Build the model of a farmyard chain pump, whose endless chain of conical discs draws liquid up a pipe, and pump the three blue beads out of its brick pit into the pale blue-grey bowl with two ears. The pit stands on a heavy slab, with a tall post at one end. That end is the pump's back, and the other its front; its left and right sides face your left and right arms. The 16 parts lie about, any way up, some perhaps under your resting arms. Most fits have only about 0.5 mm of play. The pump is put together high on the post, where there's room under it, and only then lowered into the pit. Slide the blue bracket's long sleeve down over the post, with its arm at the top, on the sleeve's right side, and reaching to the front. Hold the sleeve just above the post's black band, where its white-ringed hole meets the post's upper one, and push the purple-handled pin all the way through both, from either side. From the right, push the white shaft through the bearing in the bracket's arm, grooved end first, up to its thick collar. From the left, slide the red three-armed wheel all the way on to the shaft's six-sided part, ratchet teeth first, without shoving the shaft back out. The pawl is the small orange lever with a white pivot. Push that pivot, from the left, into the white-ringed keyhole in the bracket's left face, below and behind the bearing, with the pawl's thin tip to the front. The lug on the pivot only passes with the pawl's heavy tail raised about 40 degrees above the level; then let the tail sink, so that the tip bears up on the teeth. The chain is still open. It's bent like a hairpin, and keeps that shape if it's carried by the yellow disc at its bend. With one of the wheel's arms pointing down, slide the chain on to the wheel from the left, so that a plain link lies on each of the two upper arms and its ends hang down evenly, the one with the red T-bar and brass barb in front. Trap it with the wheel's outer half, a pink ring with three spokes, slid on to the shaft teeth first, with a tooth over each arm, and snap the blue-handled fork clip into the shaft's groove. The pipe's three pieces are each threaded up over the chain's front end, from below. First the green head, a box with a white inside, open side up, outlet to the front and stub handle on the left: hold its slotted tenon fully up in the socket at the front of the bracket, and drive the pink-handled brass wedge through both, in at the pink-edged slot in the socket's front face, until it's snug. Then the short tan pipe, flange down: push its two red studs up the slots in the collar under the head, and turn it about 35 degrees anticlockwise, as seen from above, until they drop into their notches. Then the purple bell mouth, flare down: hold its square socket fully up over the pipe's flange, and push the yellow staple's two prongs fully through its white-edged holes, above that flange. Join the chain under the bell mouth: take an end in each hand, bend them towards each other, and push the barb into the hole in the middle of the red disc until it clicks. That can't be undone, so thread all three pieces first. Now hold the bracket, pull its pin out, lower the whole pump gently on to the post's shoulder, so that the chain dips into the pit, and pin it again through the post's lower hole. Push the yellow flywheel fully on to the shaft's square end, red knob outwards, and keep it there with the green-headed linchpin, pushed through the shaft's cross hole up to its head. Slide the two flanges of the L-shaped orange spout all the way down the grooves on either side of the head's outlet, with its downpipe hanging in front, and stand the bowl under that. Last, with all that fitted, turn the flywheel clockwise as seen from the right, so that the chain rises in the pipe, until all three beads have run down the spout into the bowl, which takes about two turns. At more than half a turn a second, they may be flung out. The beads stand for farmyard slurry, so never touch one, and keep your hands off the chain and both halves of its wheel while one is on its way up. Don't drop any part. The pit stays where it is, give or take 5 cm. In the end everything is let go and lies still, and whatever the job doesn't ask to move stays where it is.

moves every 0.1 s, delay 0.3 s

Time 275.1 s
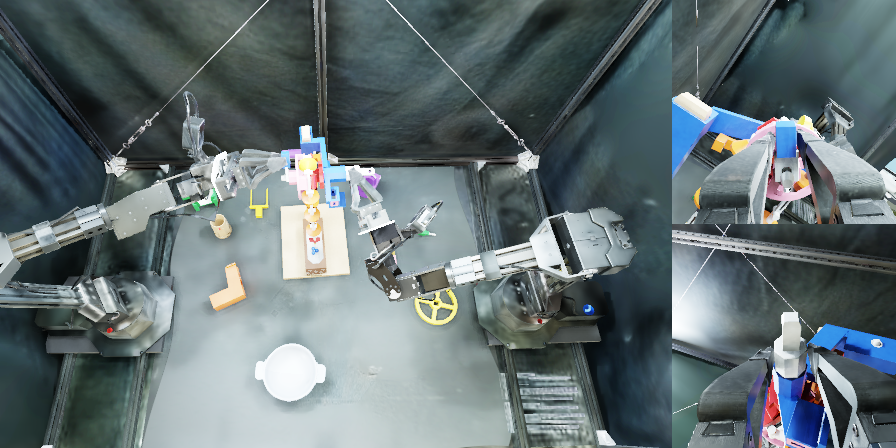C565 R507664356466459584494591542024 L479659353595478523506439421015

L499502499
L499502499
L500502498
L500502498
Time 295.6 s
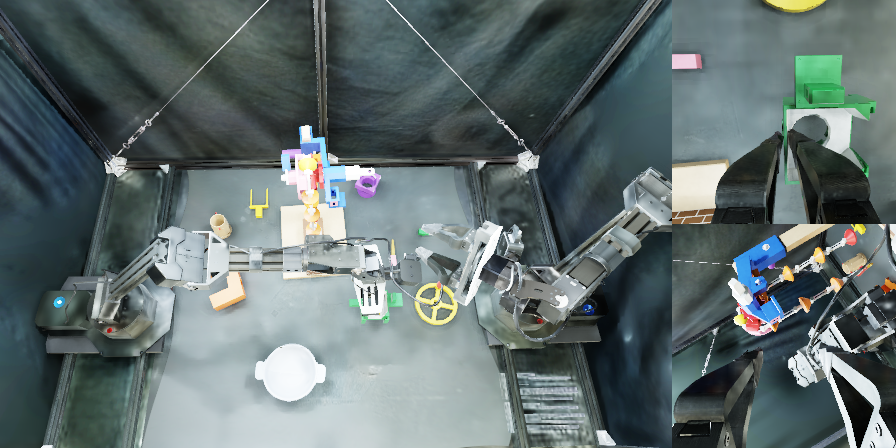C565 R536670324424520562487588454042 L523744319526597498503498400003

L498515504
L497513505
L497510505
L497507505
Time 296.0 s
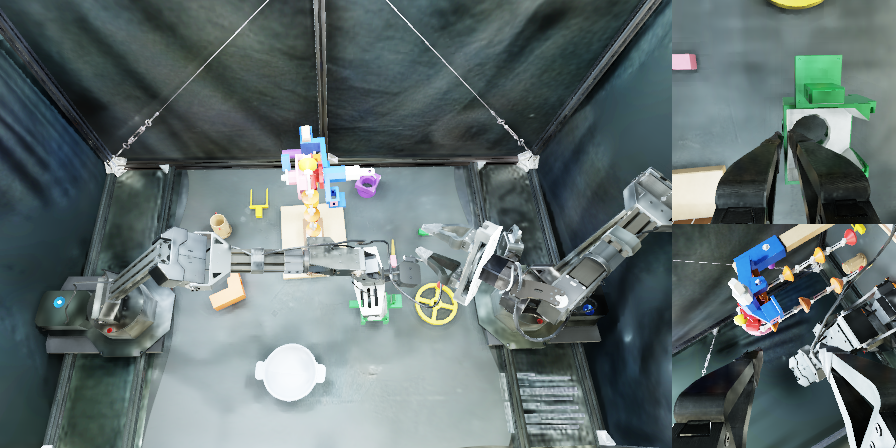C565 R536670324424520562487588454042 L523748319526597498503498400003

L497506505
L498506505
L497507505
L498504504
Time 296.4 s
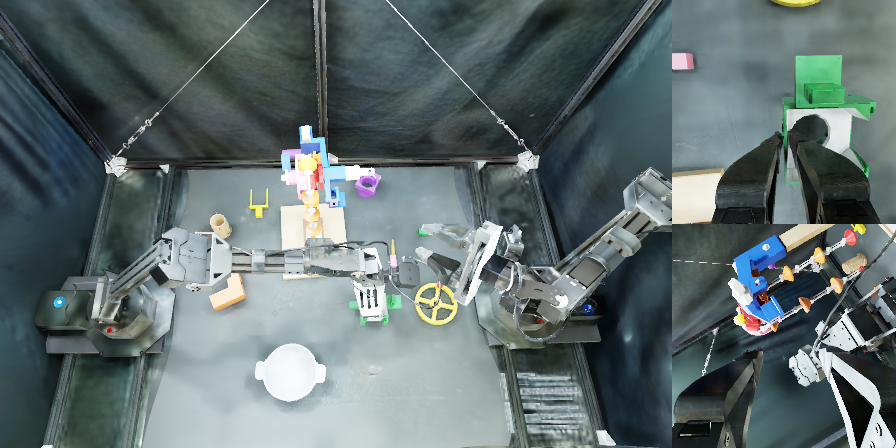C565 R536670324424520562487588454042 L523749319526597498503498400003

L499503503
hold
hold
hold
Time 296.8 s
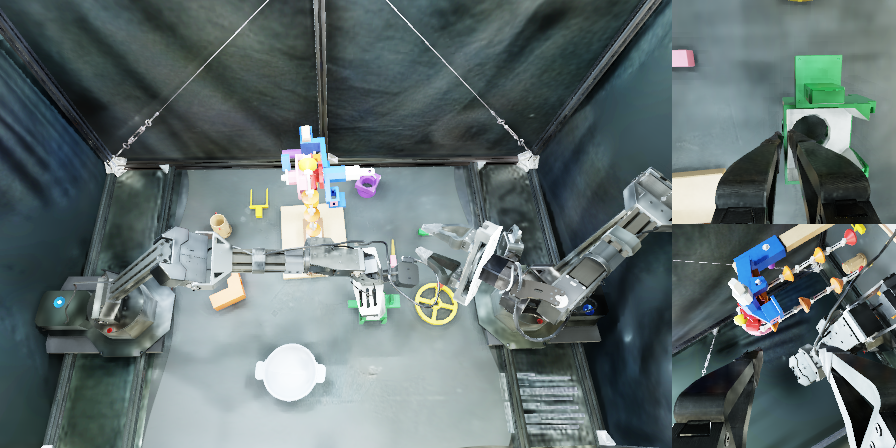C565 R536670324424520562487588454042 L523750320525597499503498400003

hold
L500501500
L500502500
L500504500
L499505500
L499505499
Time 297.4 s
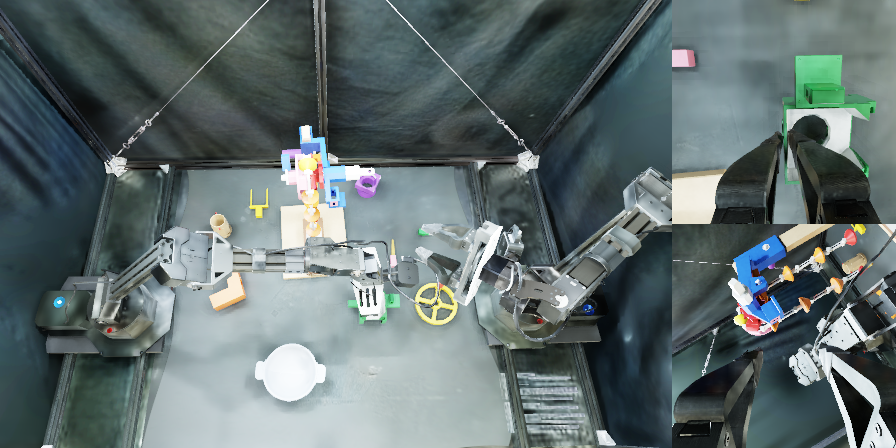C565 R536670324424520562487588454042 L523751320525597499503498400003

L499506500
L500504500
L499503500
hold
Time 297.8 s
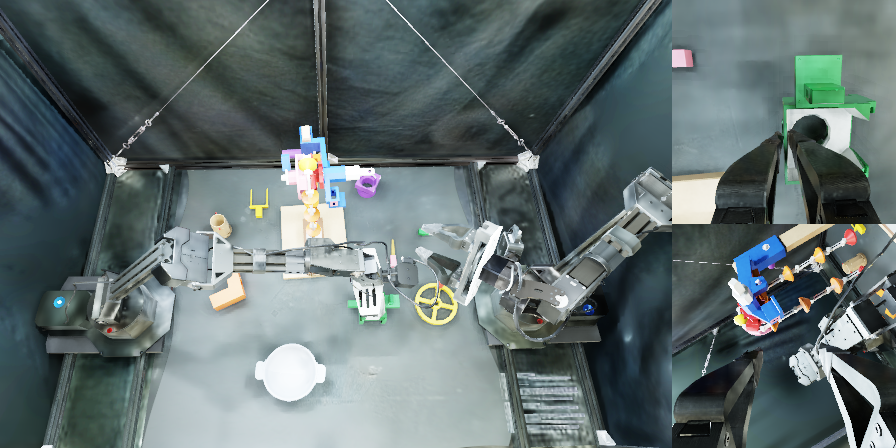C565 R536670324424520562487588454042 L523752320525597499503498400003

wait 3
L500500500500500500514
L499500500500500500509
L500500500500500500505
hold
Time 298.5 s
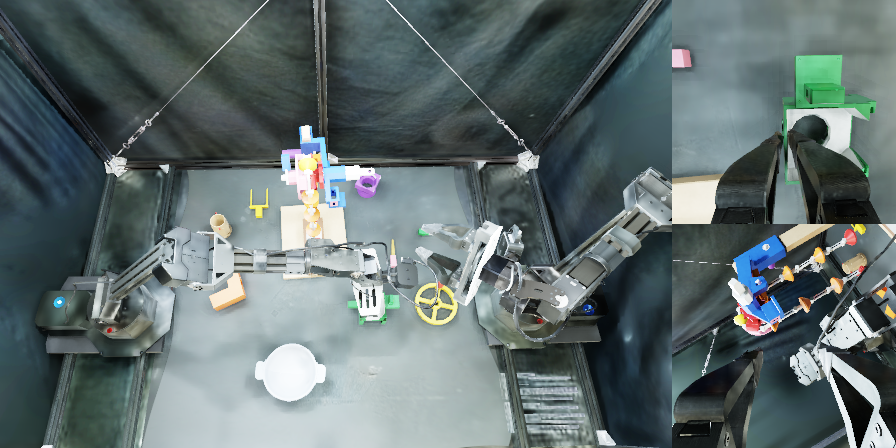C565 R536670324424520562487588454042 L523753320525597499503498400004

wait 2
L498491500
L496483501
L493470500
L492457501
L494463501
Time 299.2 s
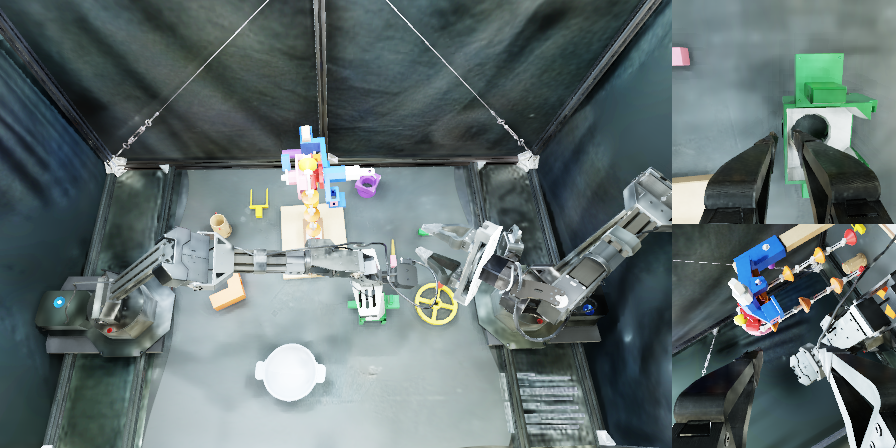C565 R536670324424520562487588454042 L522753320524597499503498400011

L498476501
L499487501
L500489501
L500490501
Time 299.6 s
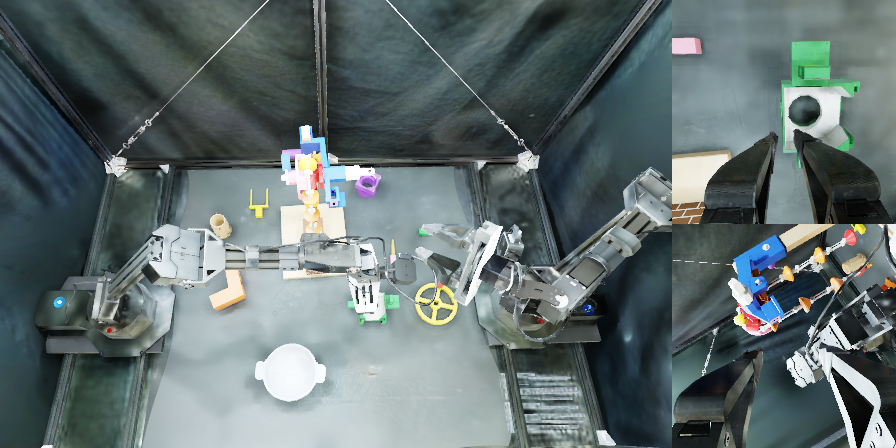C565 R536670324424520562487588454042 L520745320523597498503498400011

L500489501
L500492501
L500496501
hold
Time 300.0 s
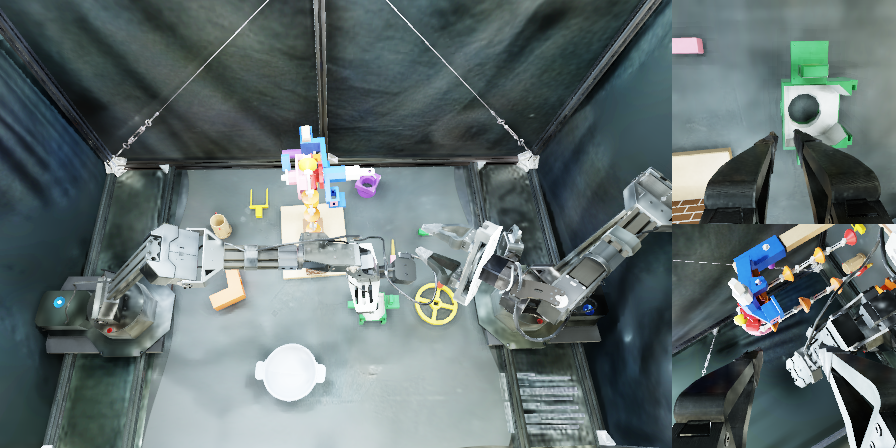C565 R536670324424520562487588454042 L520744320524597499503498400011

hold
hold
hold
L507498499501500492500
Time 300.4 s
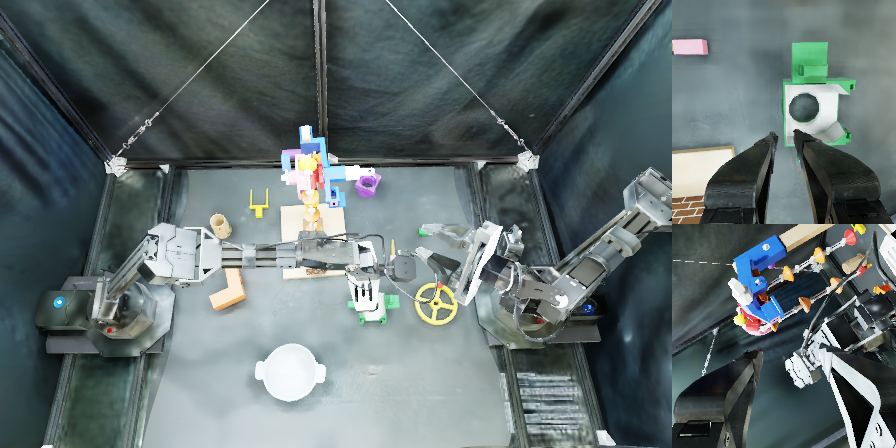C565 R536670324424520562487588454042 L520742320525597499503498400011

L513499500502500484500
L517495500503501478500
L516494498504502477500
L514491496504503477500
L511490495504503477500
L507487492504504477500
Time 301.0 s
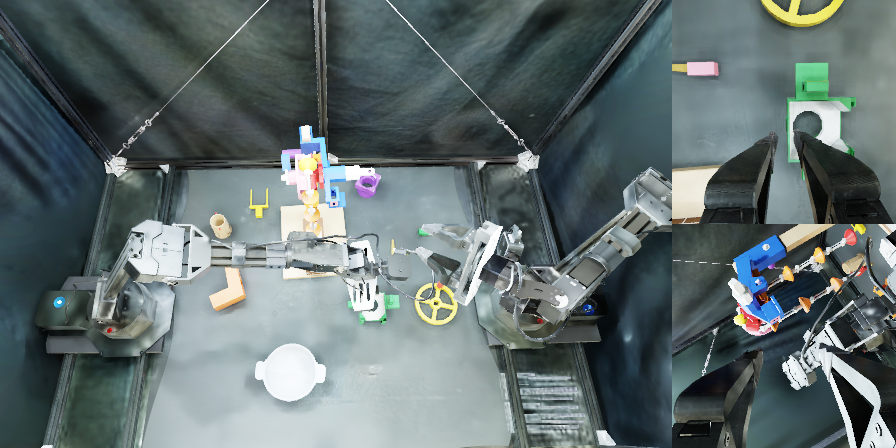C565 R536670324424520562487588454042 L523742321542591501503500400011

L504486489503504477500
L500483488503504477500
L496481487503505477500
L491481485503505477500
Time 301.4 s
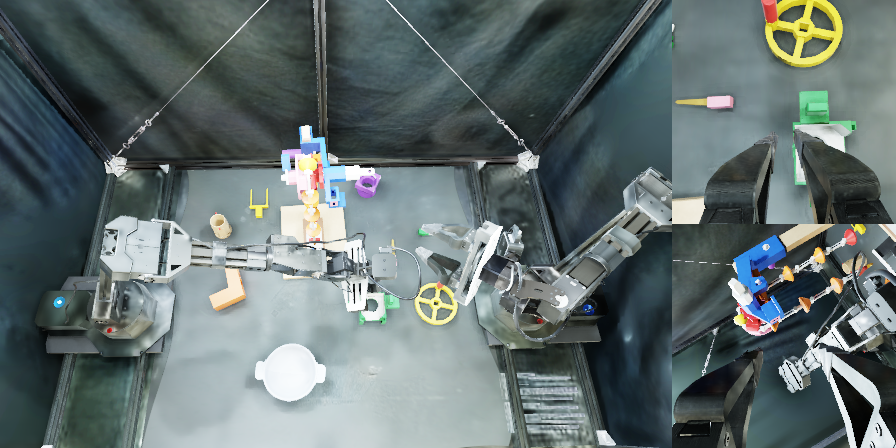C565 R536670324424520562487588454042 L526739322562578505502504400011

L488480484502505477500
L484479483501505477500
L480477482501506478500
L475476482501506478500
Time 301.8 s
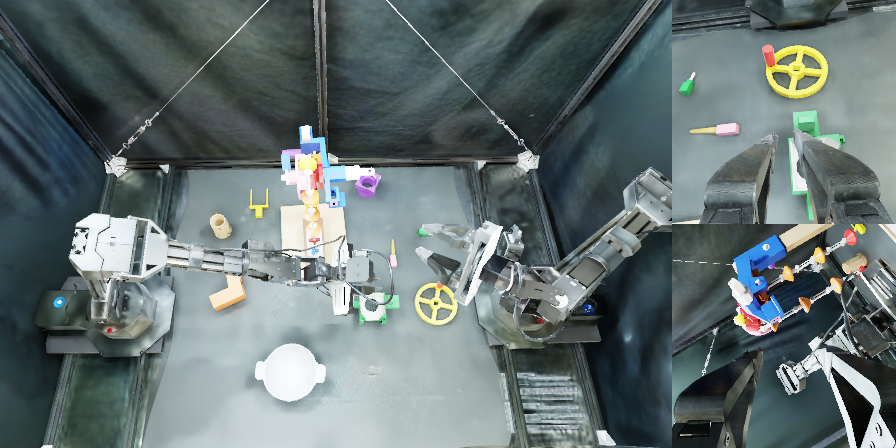C565 R536670324424520562487588454042 L524732320584554505499510400011

L471476482500506478500
L468480481499506479507
L465484483499506481507
L473492485499504487500
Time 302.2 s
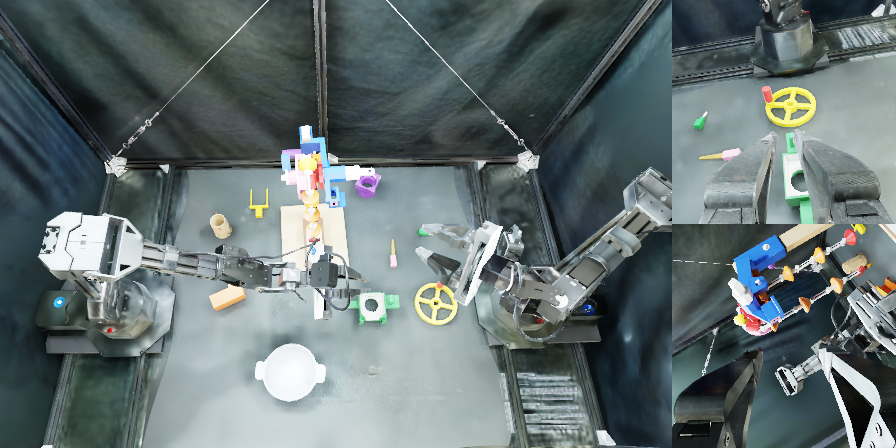C565 R536670324424520562487588454042 L517722316596528501497513401011

L481515490497502495510
L485536495496501502509
L487549498495500505505
L489556500495499508500
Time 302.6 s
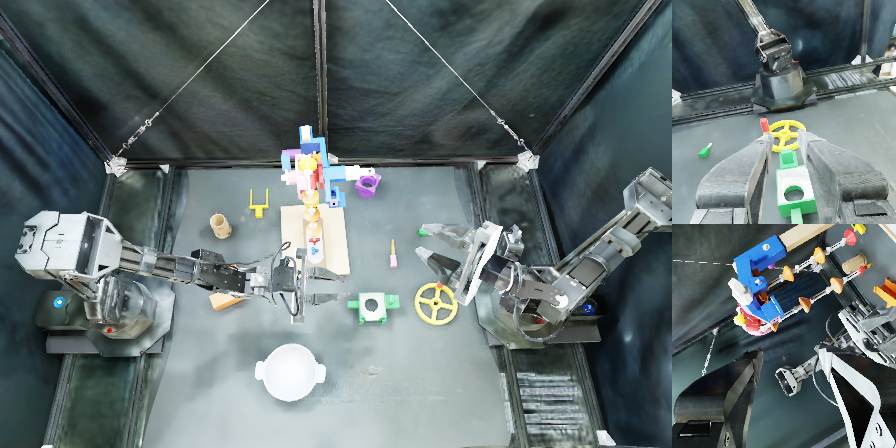C565 R536670324424520562487588454042 L508715312600508497496514401018

L490558501495499510500
L491559503495498511500
L494546502497498509500
L491545504497498509505
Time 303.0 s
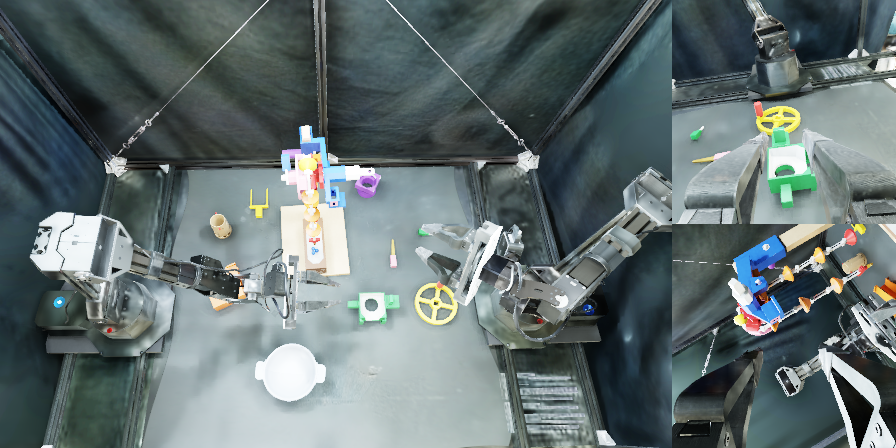C565 R536670324424520562487588454042 L503725312600508497496510401026

L489547504496498509505
L489548504496498509500
L489544504497498509500
L491535502498498507500
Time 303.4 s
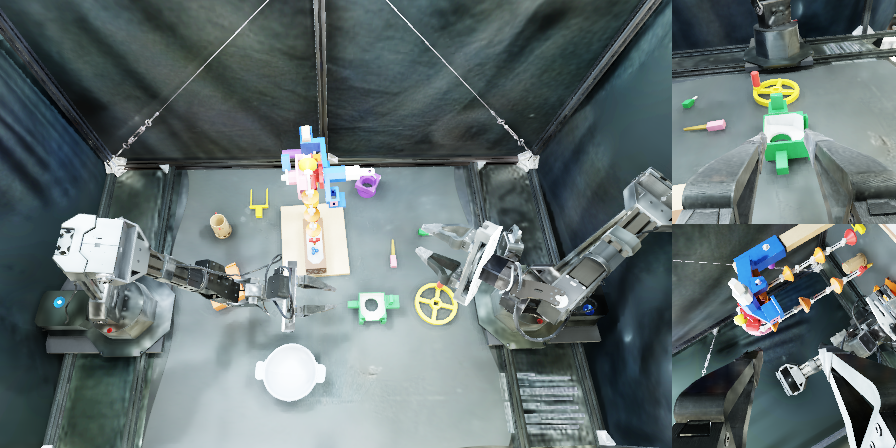C565 R536670324424520562487588454042 L501736312599515499498506400029

L497531502498499506500
L502528501498499505500
L505525500499499505500
L505522500499500504500
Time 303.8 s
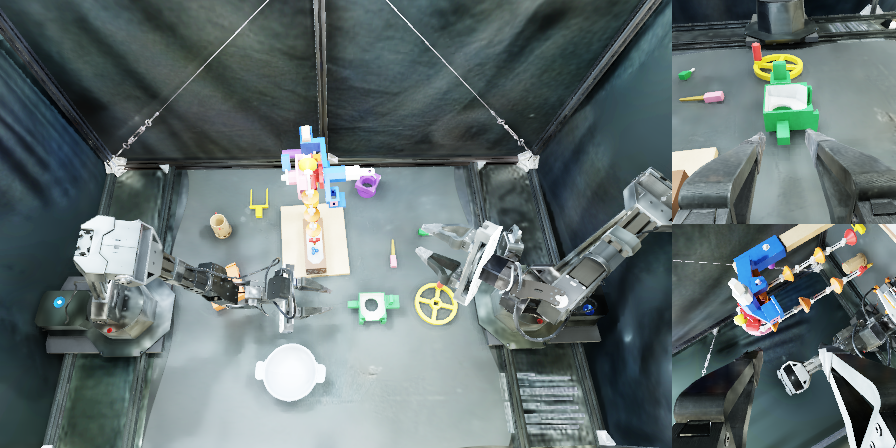C565 R536670324424520562487588454042 L499744314598520500500503400031

L504522499499500504500
L504522499499500504500
L504522500499500504500
L504521499499500504500
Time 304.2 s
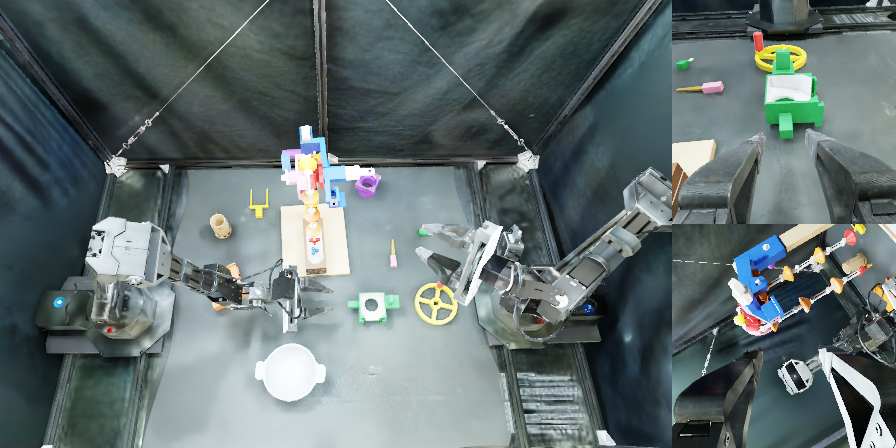C565 R536670324424520562487588454042 L500748314597523501501502400031

L502519499499500504500
L500517499499500503500
L499516499499500503500
L498516499499500503500
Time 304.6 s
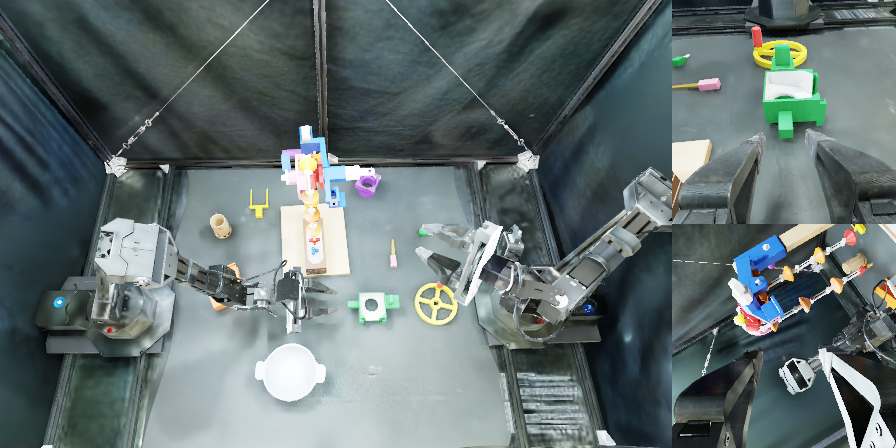C565 R536670324424520562487588454042 L502750314597524501501502400031

L499515499
L499515499
L499510500
L499506499
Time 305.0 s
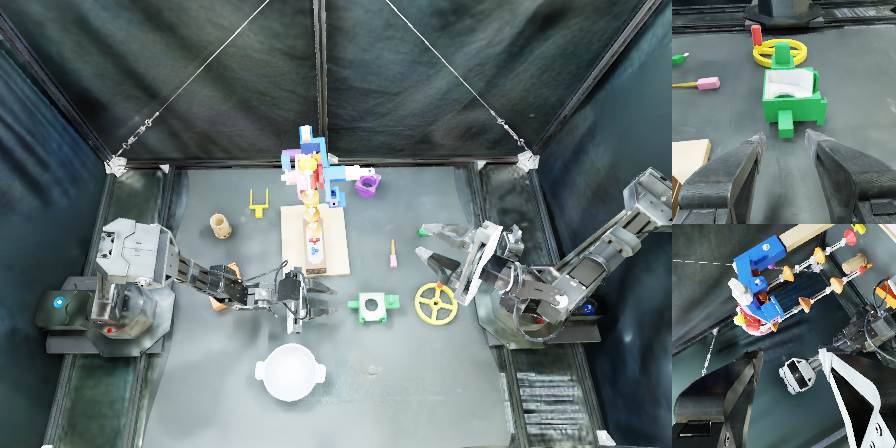C565 R536670324424520562487588454042 L502751314597524501501502400031

L500502500
hold
hold
hold
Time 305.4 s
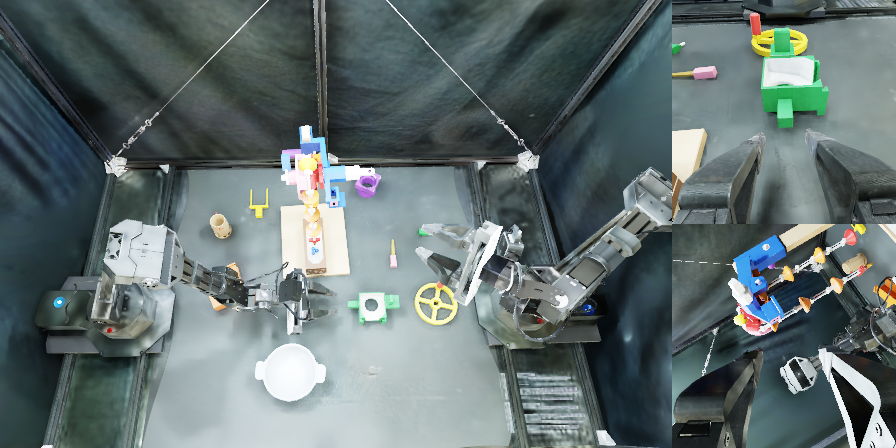C565 R536670324424520562487588454042 L502754314597526501501501400031

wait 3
L508502499
L515505499
L518506499499500501500
L512504498
L510503499
L510502498
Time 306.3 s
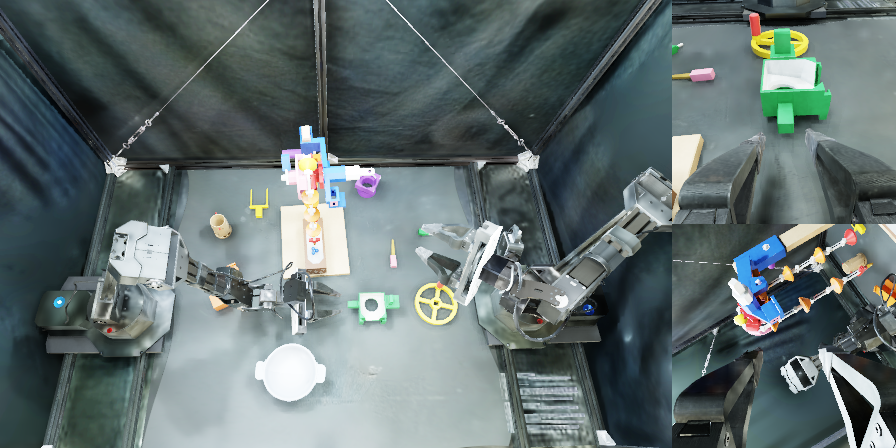C565 R536670324424520562487588454042 L504755314597526501501501400031

L510503498
L509503498
L508503498
L508503498
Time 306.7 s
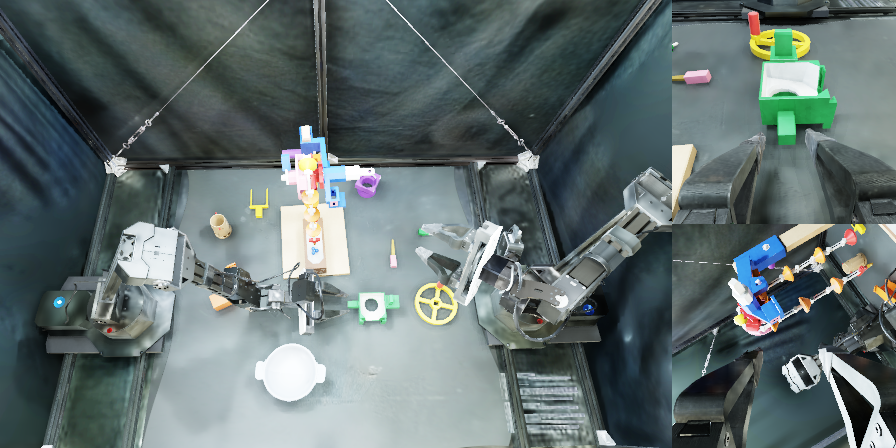C565 R536670324424520562487588454042 L509756315596527501501500400031

L507502498
L505501498
L503500498
L501499498
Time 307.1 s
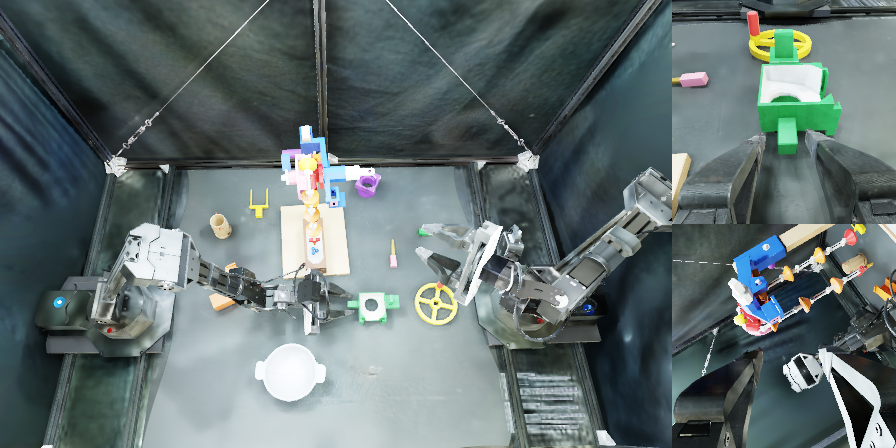C565 R536670324424520562487588454042 L512757315596527501501500400031

L500499498
L500499498
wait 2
L501499499
L501498499
L501499499
L501498499
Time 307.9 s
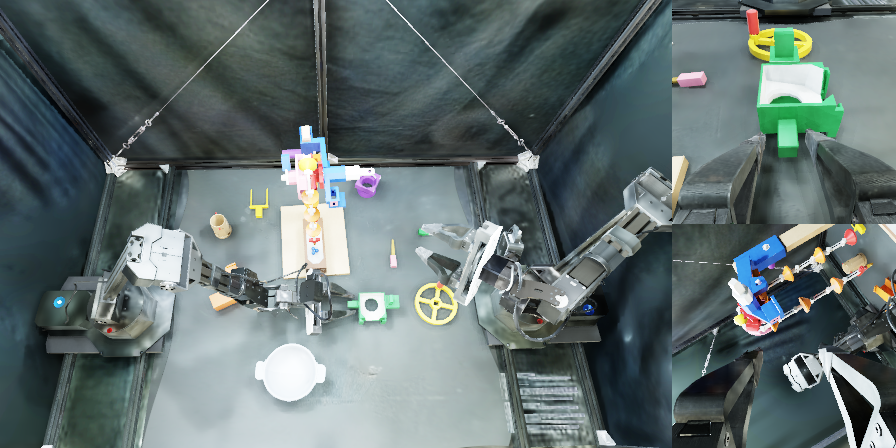C565 R536670324424520562487588454042 L513758315596527501501500400031

L501498499
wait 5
L500499500501500500475
L500500500501500500475
L500499500500500500487
L499500500500500500492
L500499500500500500492
L500499501500499500492
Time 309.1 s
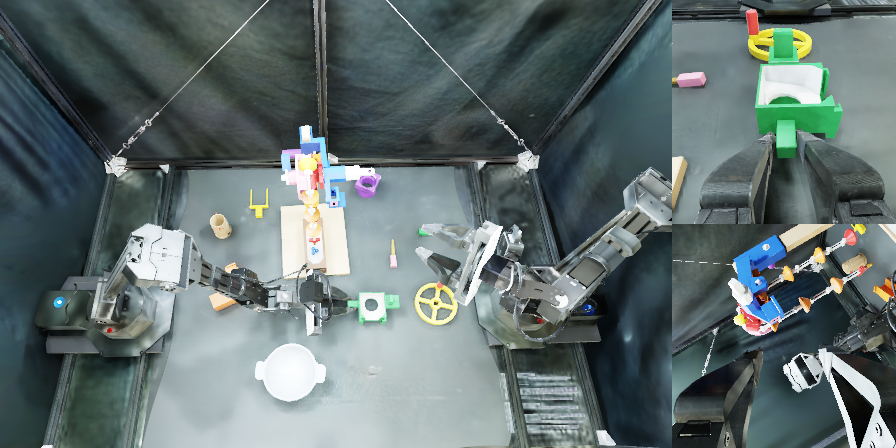C565 R536670324424520562487588454042 L513758315596527501502500400015

L500495500
L500492500
L500481501
L500471500
L499466500
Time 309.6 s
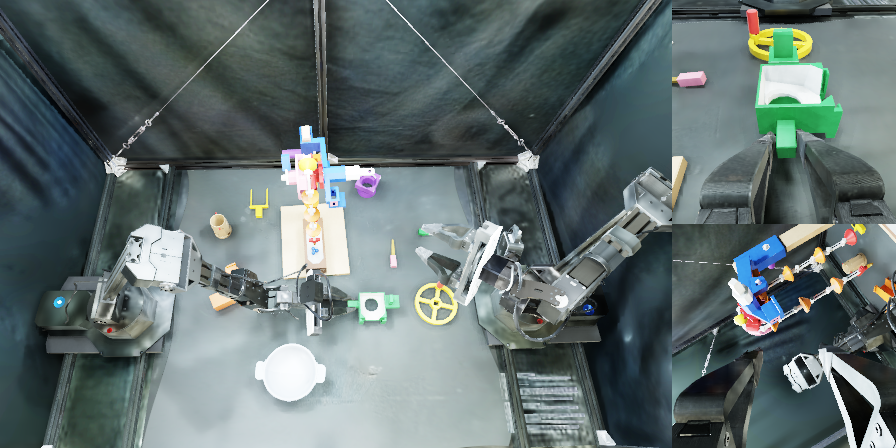C565 R536670324424520562487588454042 L513758315596527502502500400015

L498465500
L497478500
L498490500
L497499500
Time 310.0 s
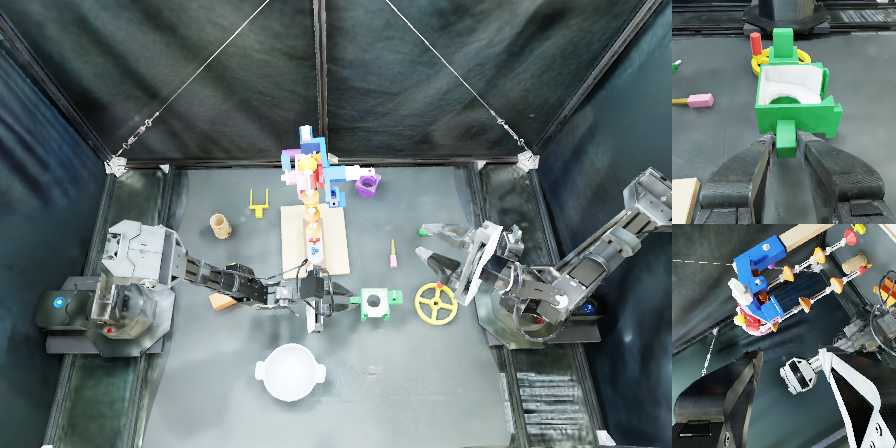C565 R536670324424520562487588454042 L514748315596527502502500400015

L498500500
L498499500
hold
L490495489498502501490
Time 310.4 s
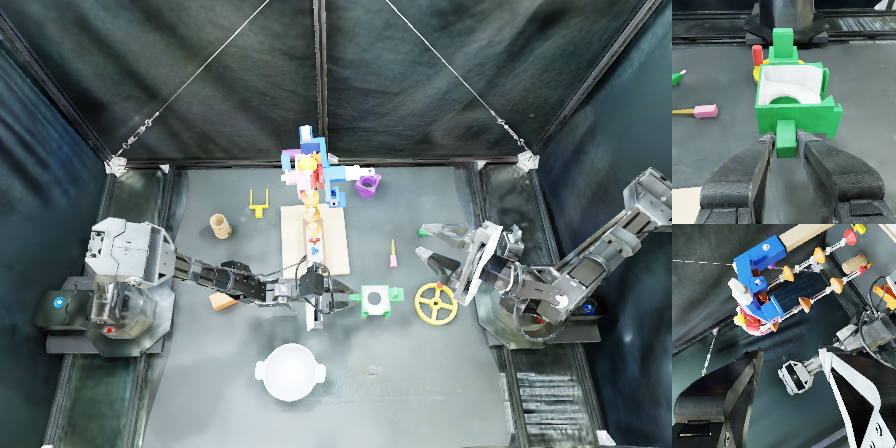C565 R536670324424520562487588454042 L513744315596527502502500400015

L482490478496503502490
L476488469495504503490
L472489469495504504490
L469490473495504504490
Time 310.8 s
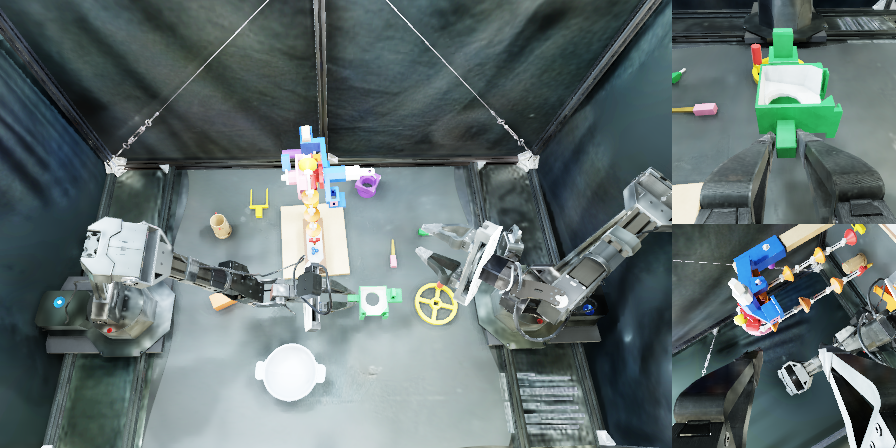C565 R536670324424520562487588454042 L511743313596528501502499400015

L469491478495503504490
L473496501497501503490
L478499522500498501490
L483502534502496500490
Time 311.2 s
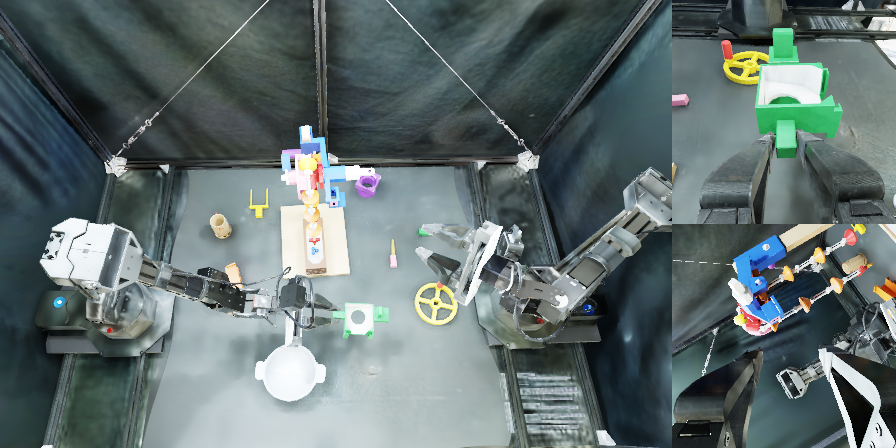C565 R536670324424520562487588454042 L502737302595531494496493400015

L487502541502495499490
L489503542503496498490
L489505543503496498490
L486506543503495499490
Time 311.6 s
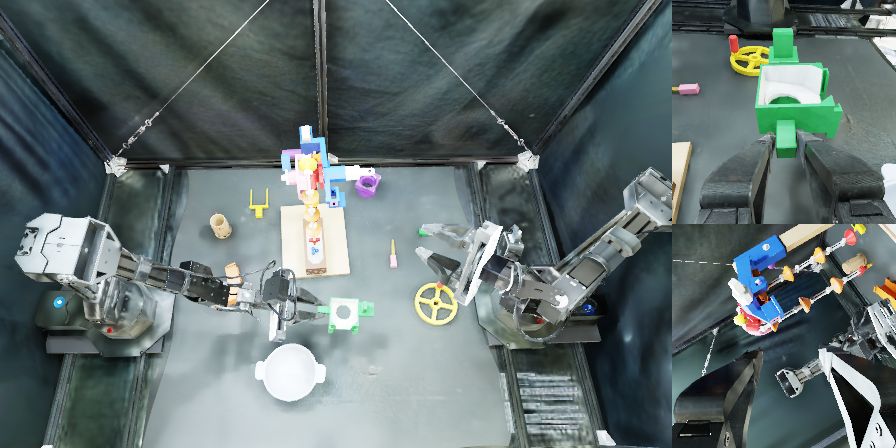C565 R536670324424520562487588454042 L494736307595531495497493400015

L485505542503496499490
L483506540503496499490
L482505537502496499490
L482506531501497500490
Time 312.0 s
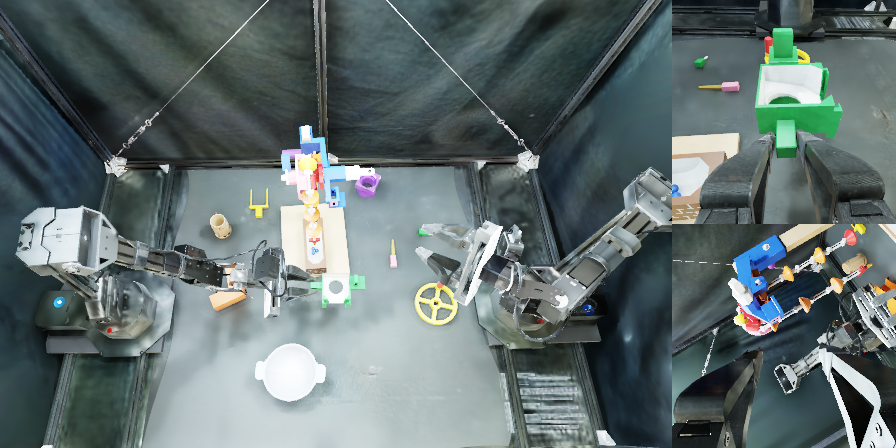C565 R536670324424520562487588454042 L490736321596529501502497400015

L484506526
L486506521500498500490
L489505517
L491505512
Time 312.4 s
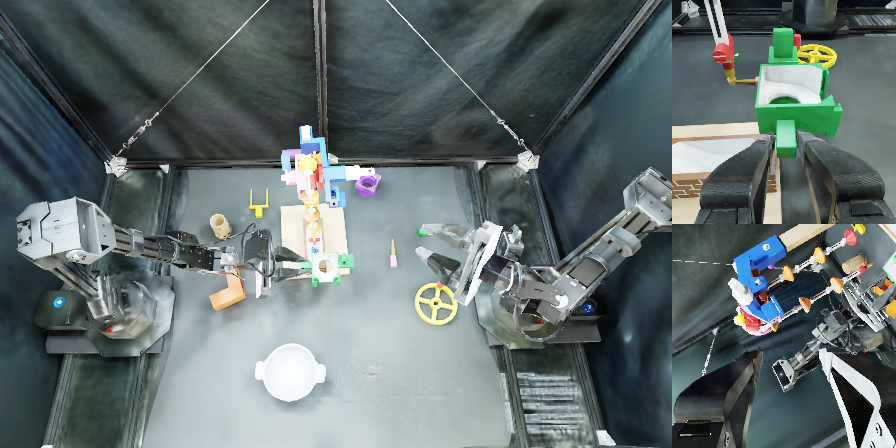C565 R536670324424520562487588454042 L485737331596527505505500400015

L491499511499498501490
L490492512
L492494510
L495501507
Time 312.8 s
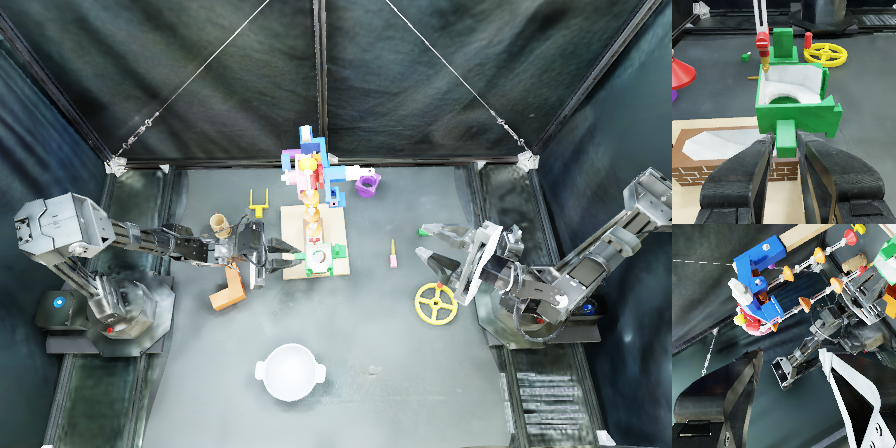C565 R536670324424520562487588454042 L481737337596526506506501400015

L497505503
L498506503
L498506503
L498507504
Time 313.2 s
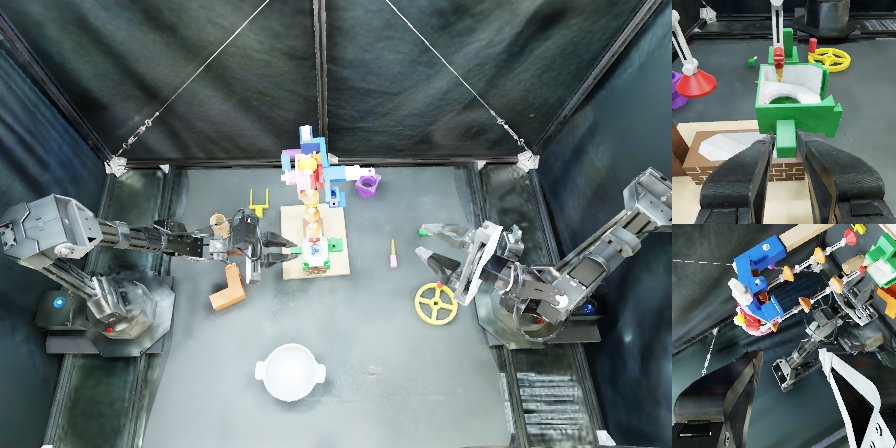C565 R536670324424520562487588454042 L479733339596526507507501400015

L498506503
L499505502
L499505500
L499504500
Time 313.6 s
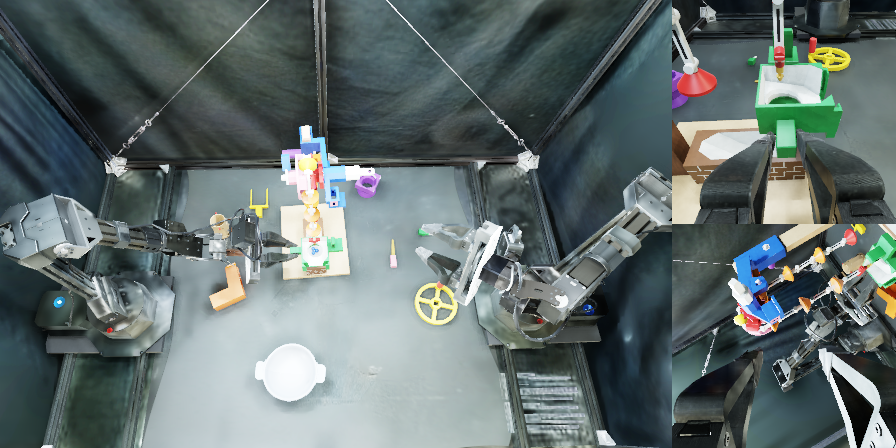C565 R536670324424520562487588454042 L478733340596526507507501400015

L500502501
hold
hold
hold
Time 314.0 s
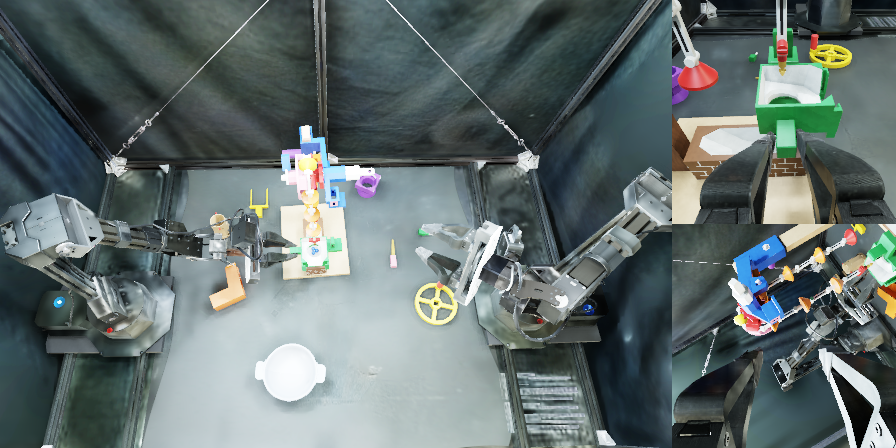C565 R536670324424520562487588454042 L478734340596527507508500400015

hold
L501494499
L501488500
L501480500
L502473501502500498490
L503471501503500498490
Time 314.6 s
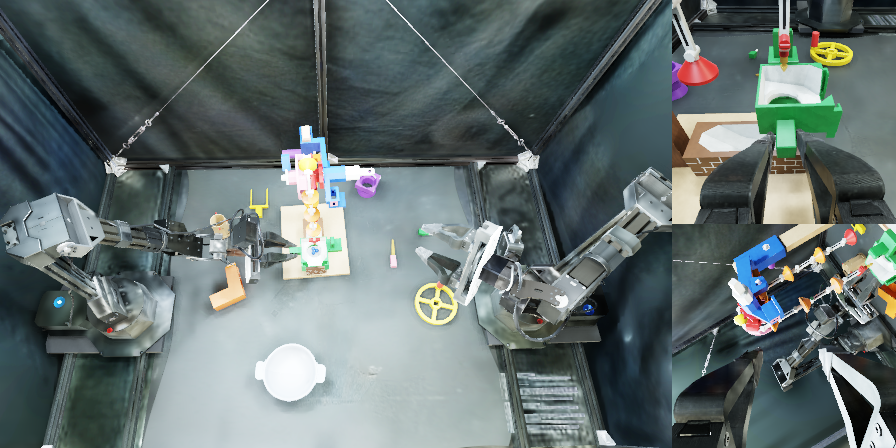C565 R536670324424520562487588454042 L478735340596528507508499400015

L503469501502500498490
L503468500502500498490
L503467500502500498490
L504467500502501498490
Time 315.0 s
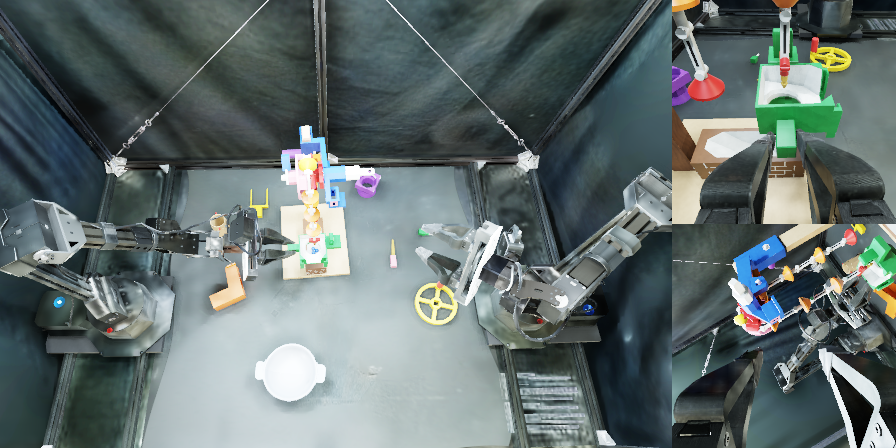C565 R536670324424520562487588454042 L477730340595529508509499400015

L504465500503501497490
L504466500503501498490
L503466500503501498490
L503465500503501498490
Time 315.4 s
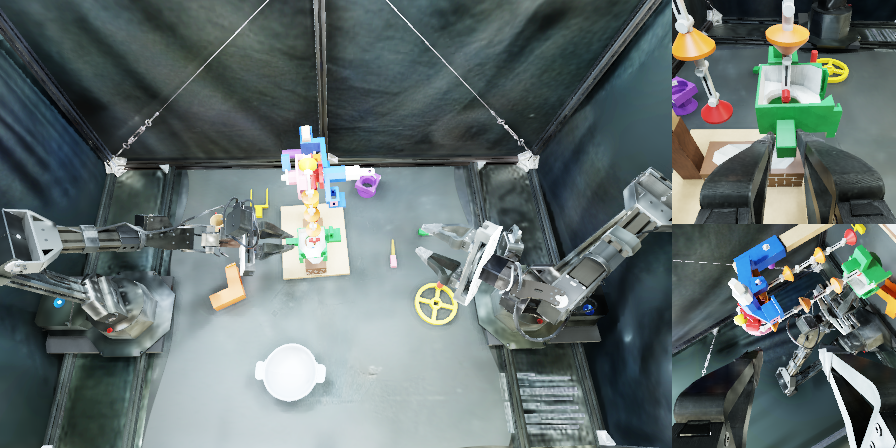C565 R536670324424520562487588454042 L477721340595529508509498400015

L503465501503501498490
L503466501503501498490
L503467502503500498490
L502468502503500498490
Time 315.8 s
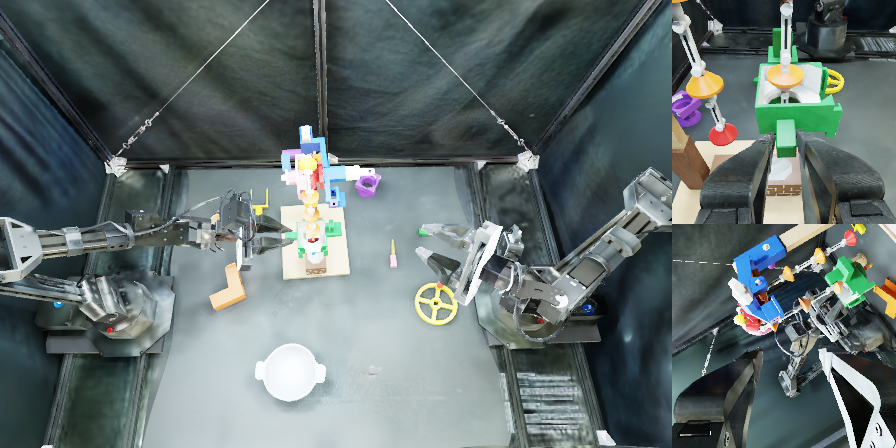C565 R536670324424520562487588454042 L477712340595529508509498400015

L502469502503500498490
L502468502503500498490
L502468503503500498490
L502468503504500498490
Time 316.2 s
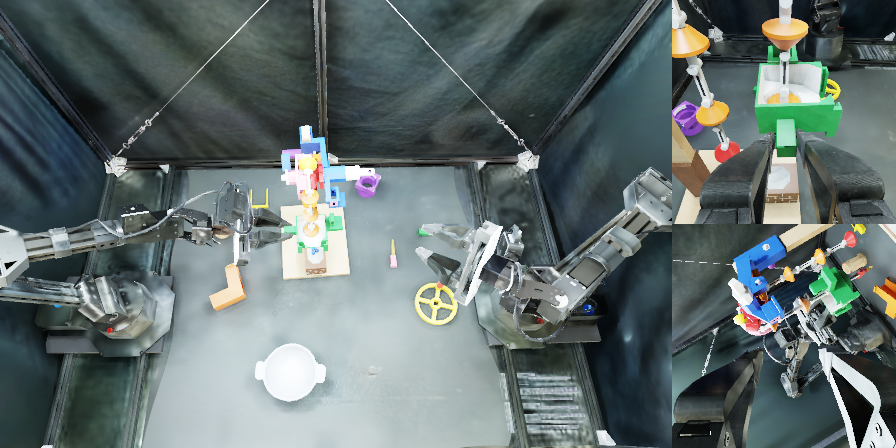C565 R536670324424520562487588454042 L477704340595529507508498400015

L502469504504499498490
L502475504503499498490
L502482503503500497490
L502486502503500497490
